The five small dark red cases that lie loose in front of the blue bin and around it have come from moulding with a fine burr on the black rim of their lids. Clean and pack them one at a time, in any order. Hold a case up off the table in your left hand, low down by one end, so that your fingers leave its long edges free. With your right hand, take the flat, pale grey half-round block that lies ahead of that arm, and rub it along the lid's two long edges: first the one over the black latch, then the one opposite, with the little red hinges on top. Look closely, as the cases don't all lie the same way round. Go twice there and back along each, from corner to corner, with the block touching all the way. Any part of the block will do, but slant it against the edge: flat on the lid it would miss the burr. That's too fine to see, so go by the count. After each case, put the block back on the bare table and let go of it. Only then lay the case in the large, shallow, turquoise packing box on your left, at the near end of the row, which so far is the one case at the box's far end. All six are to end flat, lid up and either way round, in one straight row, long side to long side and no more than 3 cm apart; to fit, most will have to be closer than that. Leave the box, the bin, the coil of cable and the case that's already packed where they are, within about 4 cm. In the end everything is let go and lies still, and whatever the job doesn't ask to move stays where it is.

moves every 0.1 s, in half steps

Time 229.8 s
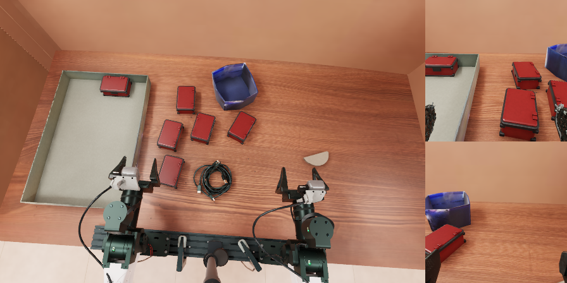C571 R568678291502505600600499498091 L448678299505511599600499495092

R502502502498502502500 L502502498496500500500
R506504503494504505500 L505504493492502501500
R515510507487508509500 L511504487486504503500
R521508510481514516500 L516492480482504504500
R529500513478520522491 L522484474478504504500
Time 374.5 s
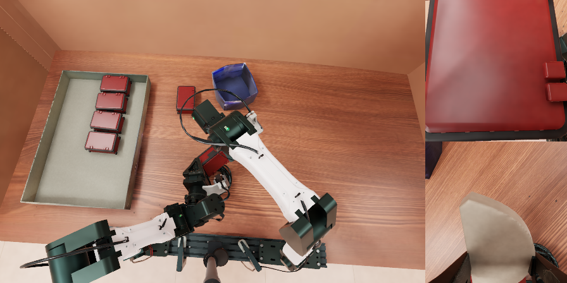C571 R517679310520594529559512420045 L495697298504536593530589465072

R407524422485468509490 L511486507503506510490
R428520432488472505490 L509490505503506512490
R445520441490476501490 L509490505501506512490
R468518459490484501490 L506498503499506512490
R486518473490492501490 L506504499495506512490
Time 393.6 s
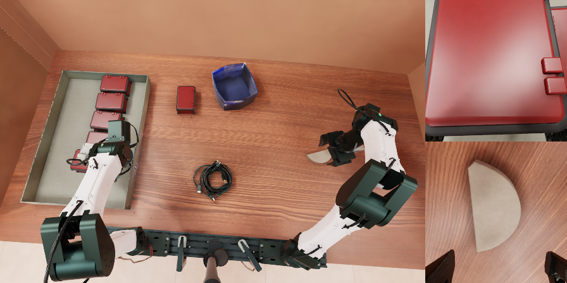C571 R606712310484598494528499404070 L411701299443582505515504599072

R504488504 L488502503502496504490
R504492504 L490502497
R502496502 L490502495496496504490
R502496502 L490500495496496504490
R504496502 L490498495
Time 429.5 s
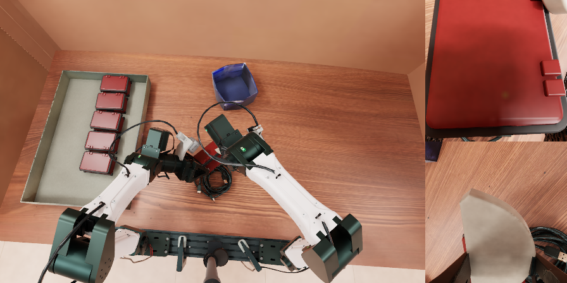C571 R516684307501593536552531420045 L498697296580560505551437441072

R431502448496474500490 L508484495489496493490
R431504442496474500490 L508486497489494493490
R437504445494476503490 L508486497491494493490
R456506460494484503490 L502492498492494499490
R473506472492490503490 L498496496494496503490
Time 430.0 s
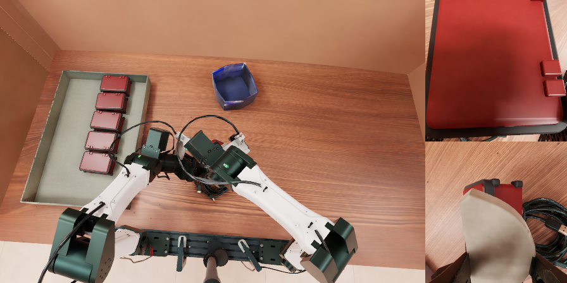C571 R506683299497592538563531429045 L497698296579561505554434448072

R497482490492500503490 L500494496
R516456503494506503490 L502492498502502500490
R519440512496508504490 L504490502
R529436532499514508490 L502490502506502499490
R544438546503522510490 L502490502506502499490
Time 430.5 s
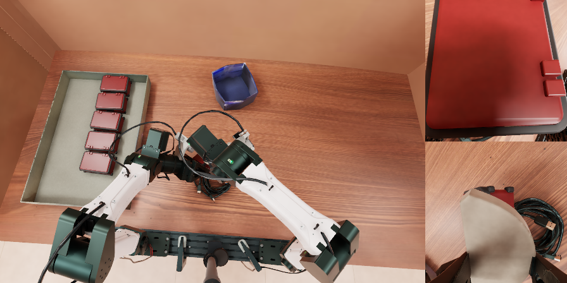C571 R510677299500594534561527425045 L497698295579561504554433449072

R555444551503524508490 L502490502
R545464536501518506490 L500490500506500499490
R536482523499510506490 L498488498508498501490
R547502512494506505490 L486488495511490507490
R567514508492506505490 L475492490511482515490
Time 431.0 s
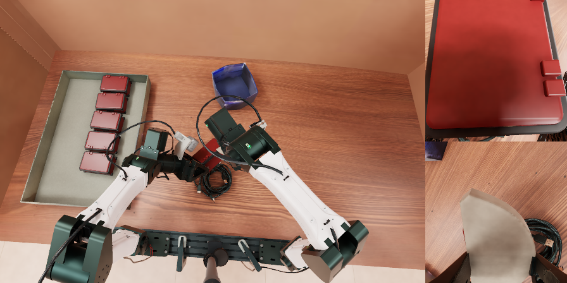C571 R520675306502595532552526419045 L497695296579561509555436446072

R566514502494506505490 L471506487506480518490
R566508500497504506490 L467514487502476520490
R568508500497504506490 L463520485500474522490
R580514501495504507490 L458518482502472524490
R560508501494502505490 L467518485500476520490
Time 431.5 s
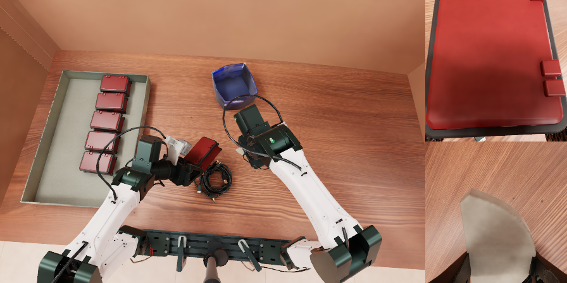C571 R536681306504596527547521415045 L491693295571566524568446450072

R558508501495502507490 L465520485500476522490
R562510502497502506490 L462524483498474524490
R576516501495504507490 L458522480500472526490
R558508499496502504490 L467522485500476520490
R556508501496502504490 L465522487500476522490
